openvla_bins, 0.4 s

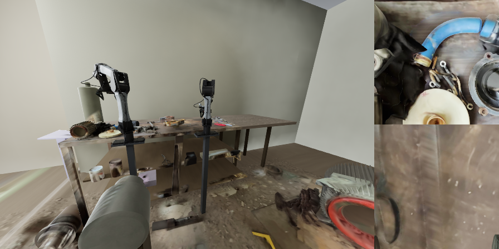R 180 -91 1160, -25 86 45, 79 -9 60, 73. L -665 -224 927, -15 74 66, 96 -6 28, 98. Camera 676, 0 -97 -23

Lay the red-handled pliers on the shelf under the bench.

238 131 154 157 121 163 193 128 128 128 128 128 128 255
